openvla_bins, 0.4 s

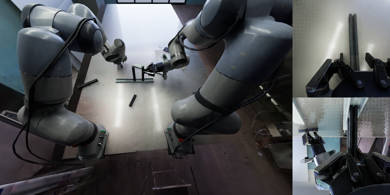R -19 -216 784, -95 18 26, 4 88 -47, 20. L -272 -359 978, -25 4 97, 89 -39 25, 60. Camera 704, 3 -49 -87

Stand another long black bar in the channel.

129 128 129 129 128 128 171 128 127 129 128 128 128 57
